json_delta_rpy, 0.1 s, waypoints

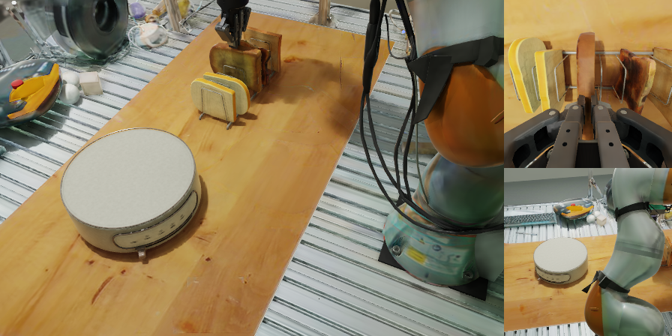R 572 -254 150, 0 6 -100, -5 -100 -6, 9. Camera 99 568 744, 32 -59 -74, -90 -44 -4

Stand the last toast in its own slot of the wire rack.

{"arm": {"position": {"x": -1.8, "y": -0.9, "z": -28.0}, "rotation": {"roll": 0.1, "pitch": 0.0, "yaw": -0.2}, "grip": 0.09}}
